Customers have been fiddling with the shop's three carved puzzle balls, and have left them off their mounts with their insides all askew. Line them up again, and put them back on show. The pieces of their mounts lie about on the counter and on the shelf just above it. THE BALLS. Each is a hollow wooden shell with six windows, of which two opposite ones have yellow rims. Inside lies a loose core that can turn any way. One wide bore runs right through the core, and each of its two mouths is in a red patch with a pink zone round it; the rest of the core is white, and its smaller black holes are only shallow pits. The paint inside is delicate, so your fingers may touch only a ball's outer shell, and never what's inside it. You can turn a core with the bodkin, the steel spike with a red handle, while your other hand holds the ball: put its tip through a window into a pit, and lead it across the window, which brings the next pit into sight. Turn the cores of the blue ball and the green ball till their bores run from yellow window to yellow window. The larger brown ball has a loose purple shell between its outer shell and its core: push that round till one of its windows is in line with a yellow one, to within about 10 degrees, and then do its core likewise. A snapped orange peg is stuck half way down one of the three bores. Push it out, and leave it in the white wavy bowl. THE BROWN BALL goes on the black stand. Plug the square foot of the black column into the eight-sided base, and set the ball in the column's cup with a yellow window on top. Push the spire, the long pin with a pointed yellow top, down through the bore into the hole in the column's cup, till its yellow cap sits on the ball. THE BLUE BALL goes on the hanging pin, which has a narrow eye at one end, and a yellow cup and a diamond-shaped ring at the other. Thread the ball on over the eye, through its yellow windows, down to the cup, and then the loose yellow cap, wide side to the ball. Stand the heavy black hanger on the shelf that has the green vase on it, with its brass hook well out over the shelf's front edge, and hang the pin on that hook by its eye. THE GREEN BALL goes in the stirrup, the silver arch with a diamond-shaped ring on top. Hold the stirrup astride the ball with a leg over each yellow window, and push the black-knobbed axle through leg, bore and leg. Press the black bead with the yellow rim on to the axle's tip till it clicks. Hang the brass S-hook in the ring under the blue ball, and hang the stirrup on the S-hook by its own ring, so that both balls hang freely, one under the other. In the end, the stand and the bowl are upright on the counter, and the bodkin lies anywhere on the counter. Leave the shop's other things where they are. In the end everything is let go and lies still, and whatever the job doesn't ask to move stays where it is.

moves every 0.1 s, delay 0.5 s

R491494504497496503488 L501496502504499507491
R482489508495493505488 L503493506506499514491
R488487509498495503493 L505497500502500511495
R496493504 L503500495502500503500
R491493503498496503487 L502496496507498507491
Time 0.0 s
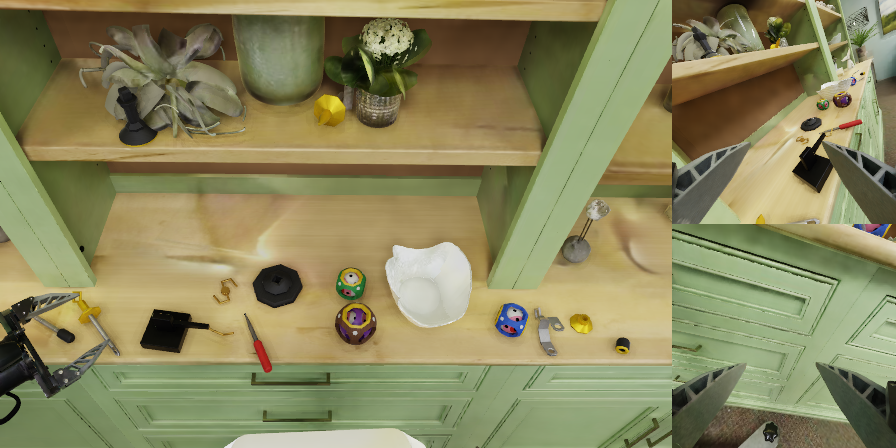C550 R566766328504544590597477507087e583672212 L408687356572510569559542431086e382630248

R482487508496493506487 L503490502511497513491
R479482512495492506482 L504486502512498516486
R478481512495491506488 L504488502510498516490
R478480512496491506486 L504490502509498516488e502484486
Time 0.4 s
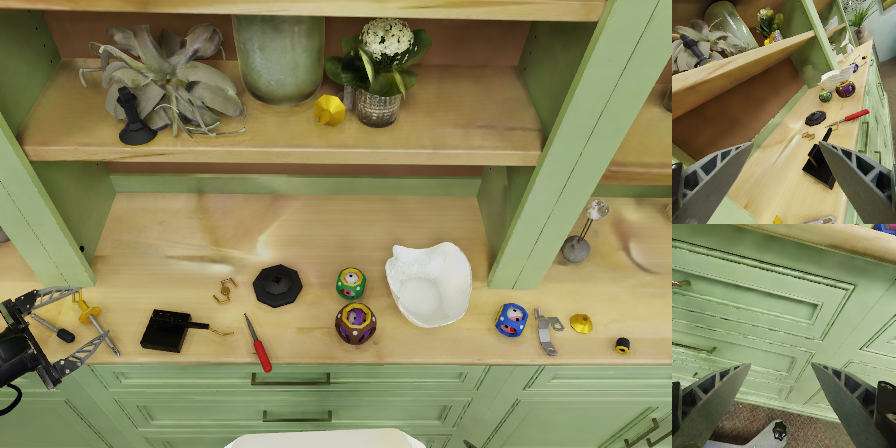C550 R562764330497548587597481514076e587670213 L409686358569517570554553434078e381620249

R479480513497492505491 L504489502509498516492e502486485
R479480514498492505495 L504486504510497516490
R479480514498492504500 L504487504510497516493
R480480513499493503494 L504489503509498516492
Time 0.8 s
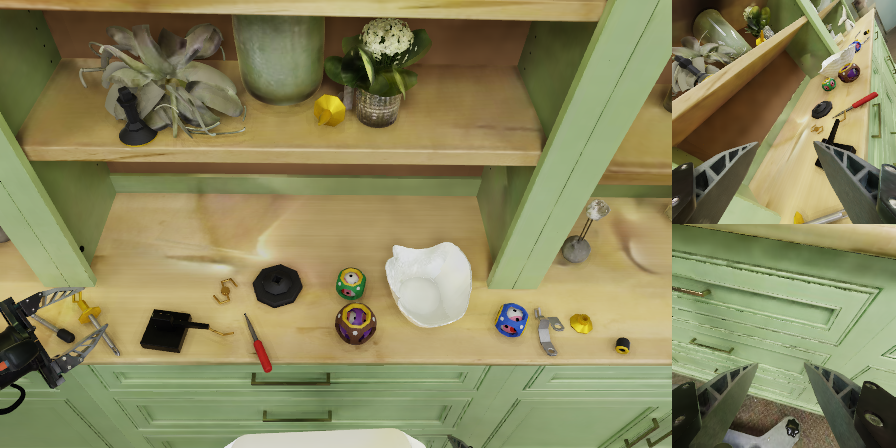C550 R553760332483555582596492526053e591668215 L410682359562520576543573446061e381614245

R479479513499494503494 L503489504509498516495
R480479512499494503494 L502488505509497516494
R479478514501494503500 L502489505508497516500
R480479513501494502500 L502488505508497516500
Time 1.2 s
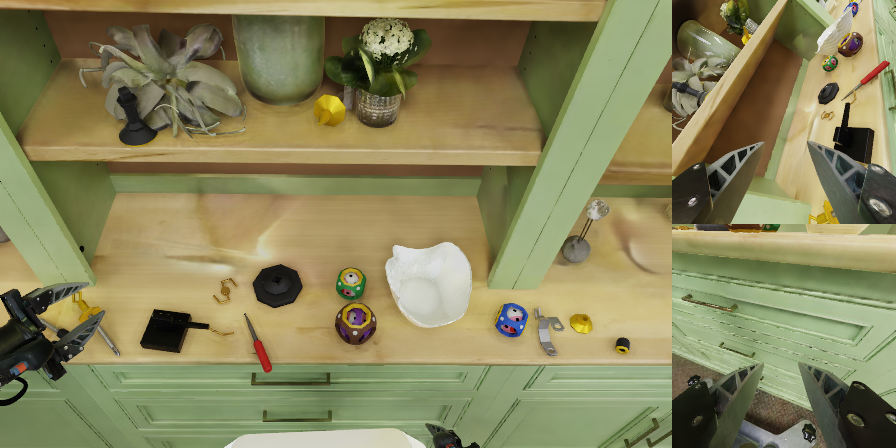C550 R545754336470558575593500537045e596667219 L411678361553523582525588459048e383608241

R479479511501494501500 L502487506509497516500
R478478511502494501500 L502487506508497517500
R478479511501495501500 L502488507508497517500
R478480511501496500500 L502486507508497516500
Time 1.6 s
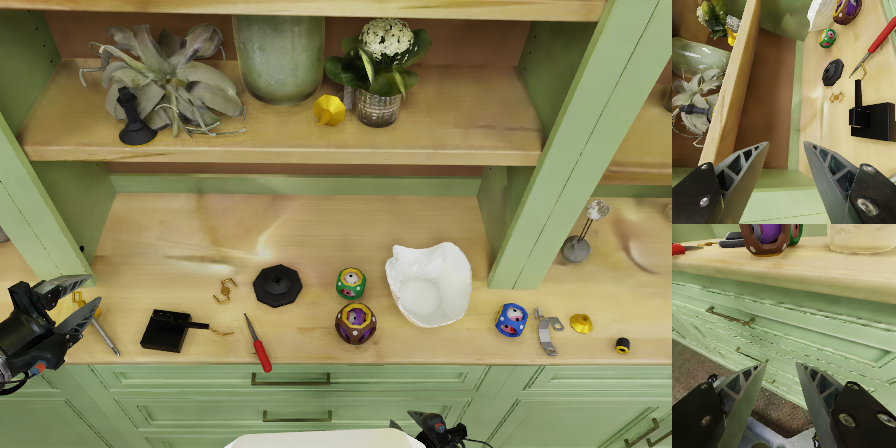C550 R537747340461558571589504545037e598668223 L411674363543525587504595470040e384603238

R477479511501496500500 L502487507508497516500
R475480509 L502487508508497517500
R475480509501498500500 L503488508508497516500
R474481507500498500500 L505488509508497516500
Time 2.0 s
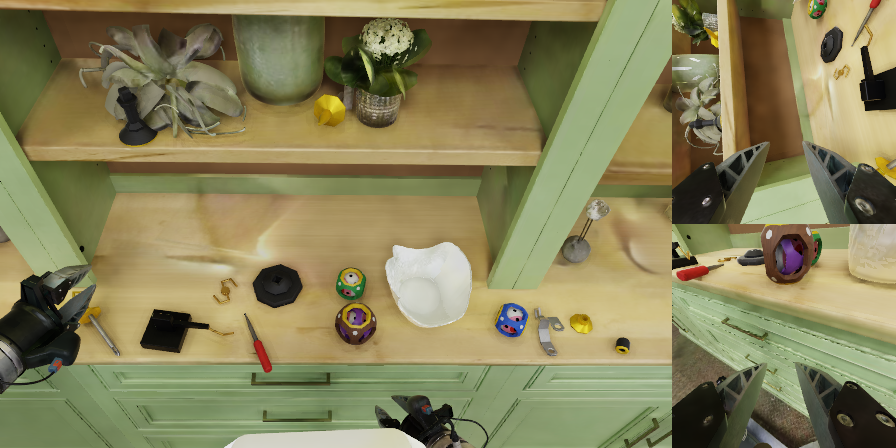C550 R529740344456558568586505551037e599670227 L410669366531524592480596481040e385600236

R474482508499499499500 L506488509508497516500
R473482508 L507486510508498516500
R472481508499500499500 L507486511508498516500
R473483506498501499500 L508485513508497516500
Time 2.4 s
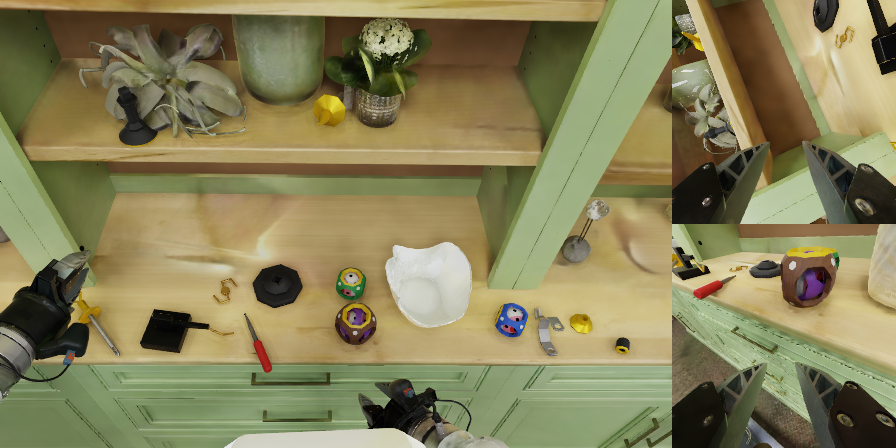C550 R520734347454559566584505554037e597673232 L409663370520520596457590490040e385600236

R471481507499501499500 L510485513508497516500
R472484506499502498500 L512483514508498516500
R471483506499502499500 L511482515508498516500
R470484504498502499500e472513520 L512480516509498516500
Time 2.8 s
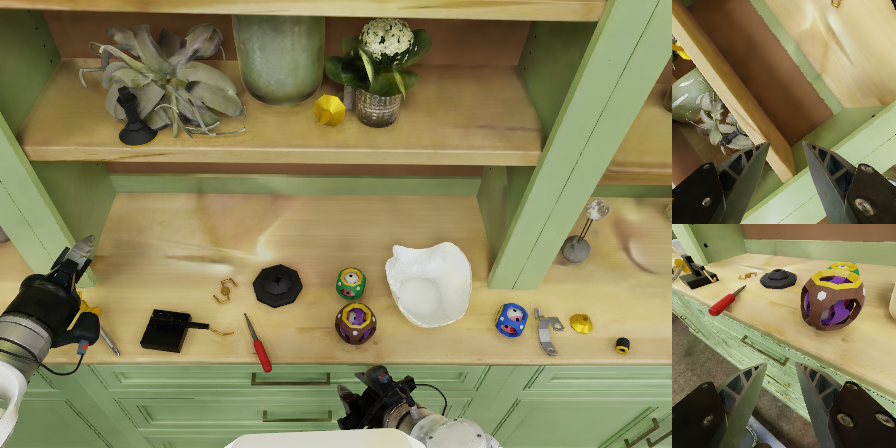C550 R511729349456562564584504554037e590679237 L410657374511512599436577498040e384603239

R472485505497502498500e480509529 L512480517509497516500
R471486505497502498500 L512479518509497515500
R473488506498502497500 L514478518509498515500
R473489506498501496500 L514477519508498516500
